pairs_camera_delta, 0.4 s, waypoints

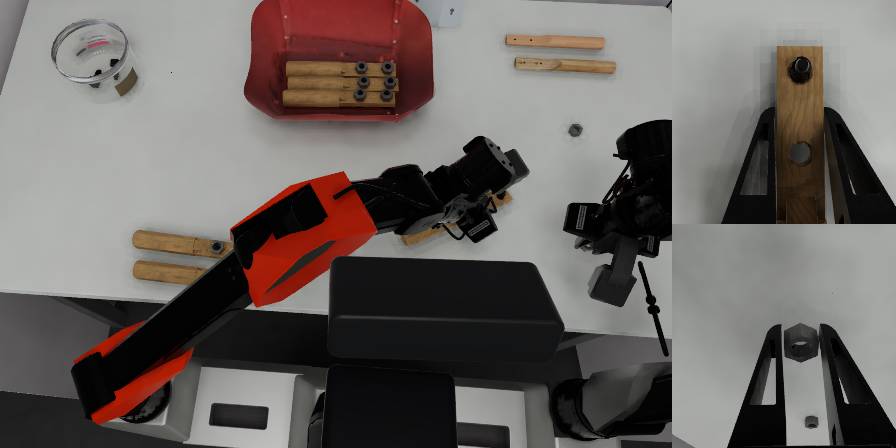R 362 28 767, -1 35 94, -95 -30 10, 19. L 233 -31 852, 62 -1 79, 42 85 -31, 26. Camera 800, 1 -35 -94

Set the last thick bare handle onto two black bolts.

R: position x=+0 y=+0 z=+0 grip=-19 | L: position x=-59 y=-27 z=-37 rotation rx=+0.3 ry=+1.2 rz=+1.0 grip=-26
